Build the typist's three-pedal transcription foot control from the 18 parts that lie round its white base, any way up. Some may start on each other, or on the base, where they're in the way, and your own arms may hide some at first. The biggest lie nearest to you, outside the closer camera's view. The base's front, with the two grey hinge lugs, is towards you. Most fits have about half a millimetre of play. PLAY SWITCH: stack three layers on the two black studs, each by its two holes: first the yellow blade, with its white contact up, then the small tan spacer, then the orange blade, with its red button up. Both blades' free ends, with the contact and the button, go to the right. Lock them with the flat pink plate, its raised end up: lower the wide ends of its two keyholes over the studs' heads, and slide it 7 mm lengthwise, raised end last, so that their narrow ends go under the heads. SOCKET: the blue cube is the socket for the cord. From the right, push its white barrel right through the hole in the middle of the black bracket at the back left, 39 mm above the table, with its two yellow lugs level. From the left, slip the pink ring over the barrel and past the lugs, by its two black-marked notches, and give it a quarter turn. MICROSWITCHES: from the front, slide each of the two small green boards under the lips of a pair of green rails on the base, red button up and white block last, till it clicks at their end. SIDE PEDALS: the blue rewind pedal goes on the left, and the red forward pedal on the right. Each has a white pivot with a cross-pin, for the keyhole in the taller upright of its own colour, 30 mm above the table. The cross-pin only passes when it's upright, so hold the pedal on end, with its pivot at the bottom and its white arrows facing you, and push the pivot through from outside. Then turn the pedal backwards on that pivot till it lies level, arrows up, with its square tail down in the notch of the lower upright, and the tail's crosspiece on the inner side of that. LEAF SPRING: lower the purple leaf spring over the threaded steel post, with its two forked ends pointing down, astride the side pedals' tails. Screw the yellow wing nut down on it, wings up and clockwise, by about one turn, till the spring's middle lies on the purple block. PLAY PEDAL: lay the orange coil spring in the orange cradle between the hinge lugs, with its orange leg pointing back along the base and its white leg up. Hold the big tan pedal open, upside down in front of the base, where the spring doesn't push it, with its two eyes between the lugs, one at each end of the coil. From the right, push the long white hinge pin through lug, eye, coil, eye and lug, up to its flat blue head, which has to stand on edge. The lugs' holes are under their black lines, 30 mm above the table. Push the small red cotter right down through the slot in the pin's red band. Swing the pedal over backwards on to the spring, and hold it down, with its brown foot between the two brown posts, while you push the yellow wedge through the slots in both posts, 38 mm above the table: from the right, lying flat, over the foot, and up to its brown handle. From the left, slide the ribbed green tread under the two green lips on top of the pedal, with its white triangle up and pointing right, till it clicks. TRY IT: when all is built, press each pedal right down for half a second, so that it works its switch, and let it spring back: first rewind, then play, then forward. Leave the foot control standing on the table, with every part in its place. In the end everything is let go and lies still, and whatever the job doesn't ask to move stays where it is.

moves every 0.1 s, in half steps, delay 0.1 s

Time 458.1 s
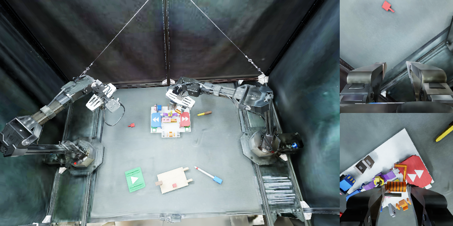C564 R504737363497599488414503551034 L415716363501600502565498576031

R468504434494458503490 L498518504494494505500
R470504433493458501490 L498518504494494505500
R471506435493458501490 L498518504496496504500
R473508430493458501490 L500518503494496503500
R477518438494462503490 L500518503493496504500
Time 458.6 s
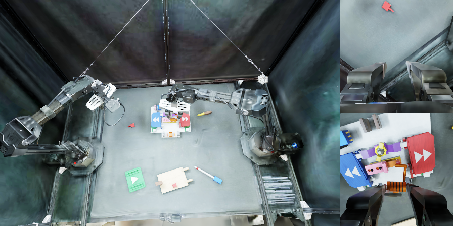C564 R498735350498599484402501520034 L415716363501600502565498576031

R481522442496468501490 L497518503494494505500
R484526452497474500490 L498518504494494505500
R488522468497484500490 L498518504496496504500
R491526478497492500490 L498518504496496504500
R494530484 L498518504494496505500
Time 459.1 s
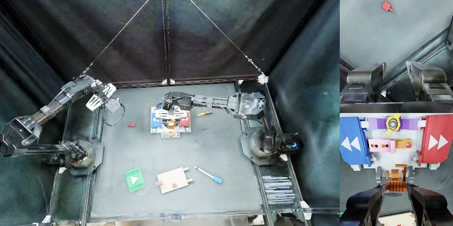C564 R494737341499598482400499500034 L415716363501600502565498576031

R496534487 L497518503494496505500
R502538485 L498518504494496505500
R504534483 L500518503493496504500
R505534485497498494490 L500518503494496503500
R504536486 L498518504496494504500
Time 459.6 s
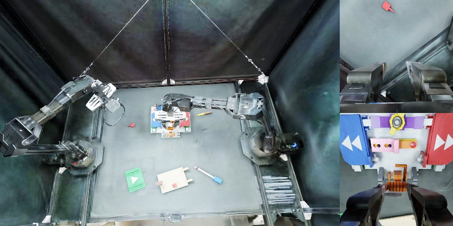C564 R493739340498598482400498500034 L415716362501600502565498576031

R505536485 L498518504494494505500
R506530486 L497518503494496505500
R505526488 L498518504494496505500
R505522490 L498518504496496504500
R506522489 L498518504496496504500
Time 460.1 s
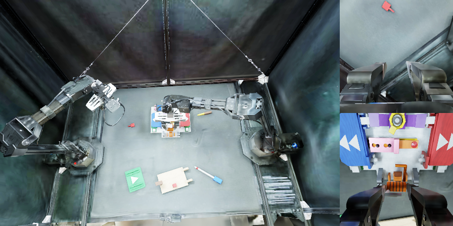C564 R493741340498598482400498500034 L415716363501600502565498576031

R505522490 L498518504494496505500
R505522488 L499518501493496504500
R506522489 L500518503493496504500
R505520490 L498518504496494504500
R506522489 L498518504496494504500
R505522490 L498518504494496505500
R505522490 L497518503494496505500
R505520490 L498518504494496505500
R505520490 L498518504496496504500
R505520490 L498518504496496504500
R505516490 L498518504494496505500
R503510492 L497518503494496505500
R503504497 L500518503493496504500
R501504499 L500518503494496503500
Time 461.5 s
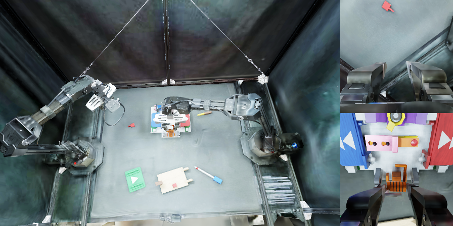C564 R494743338500598481400500499034 L415716363501600502565498576031

L498518504496494504500
L498518504494494505500
L497518503494496505500
L498518504494496505500
L498518504496496504500
L498518504496496504500
L497518503494496505500
L497518503494496505500
R500504497500498500490 L500518503493496504500
R499508493 L500518503494496503500
R499508493 L498518504496494504500
R499508493 L498518504494494505500
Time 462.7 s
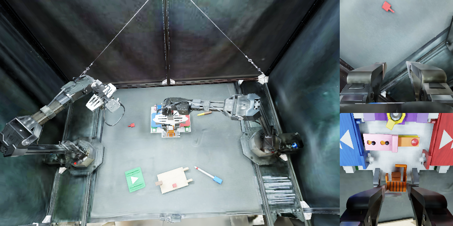C564 R494745338500598481400500499034 L415716362502600502565498576031

R500508497501498499490 L497518503494496505500
R500510500 L498518504494496505500
R499508499 L498518504496496504500
R499508499 L498518504496496504500
R500508500 L498518504494496505500
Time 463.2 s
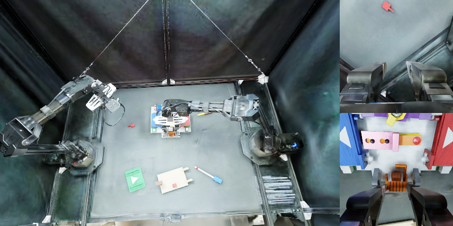C564 R494747337501598481400501498034 L415716363501600502565498576031

R500510500 L497518503494496505500
R500510503 L498516504496496504500
R500506503 L500518503494496503500
R500506503 L500518503493496504500
R501506501 L497518503494494505500
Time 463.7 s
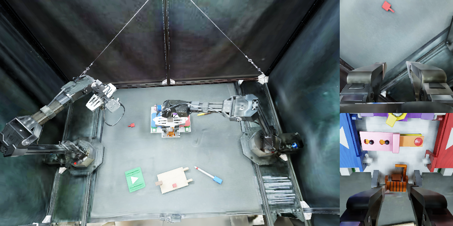C564 R494748337501598482400501498034 L415716362501600502565498576031

R503506503 L498518504494494505500
R500506503 L498518504496496504500
R500506503 L498518504496496504500
R500506503 L498518504494496505500
R501506504 L497518503494496505500
